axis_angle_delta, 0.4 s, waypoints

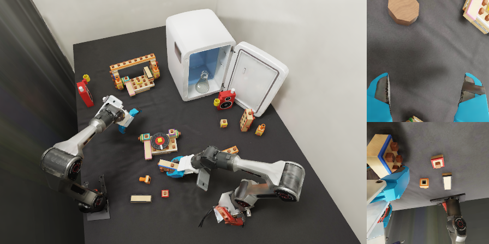R 140 -16 50, 13 44 -89, -96 28 0, 42. L 388 188 76, 47 1 -88, 69 -63 36, 119. Camera -191 -45 1030, 51 -3 -86, -3 -100 1

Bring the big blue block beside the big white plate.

right position: 0.0 1.1 -1.1; rotation: 0.95 -0.28 0.17 2.1; gripper: 0.0
left position: 0.0 0.0 0.0; gripper: 12.0
